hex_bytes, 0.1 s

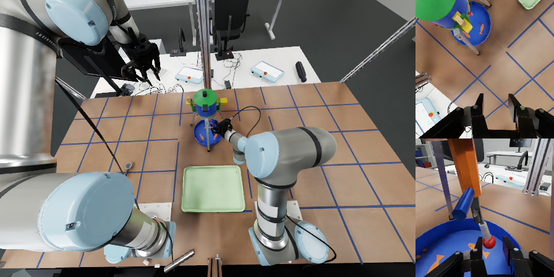R 2 733 442, -55 44 71, 79 0 61, 32. L -266 364 457, 0 100 4, -69 3 -72, 39. Camera 813, -5 91 41, 100 5 0

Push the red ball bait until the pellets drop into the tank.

800800800800800800A3D8008008008008008008B7
